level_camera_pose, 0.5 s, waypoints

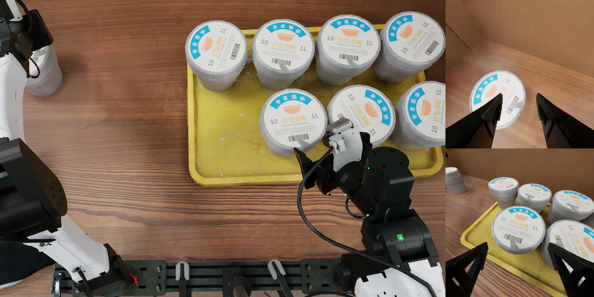R 181 704 233, -38 50 78, 90 -1 44, 93. L -422 688 483, -28 68 67, 91 -2 40, 55. Camera 897, -1 95 30, 100 1 0
R545676308462550578590499544093 L394672371472568567591498540055

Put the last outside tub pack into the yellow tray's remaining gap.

L380677372454566559579500561054
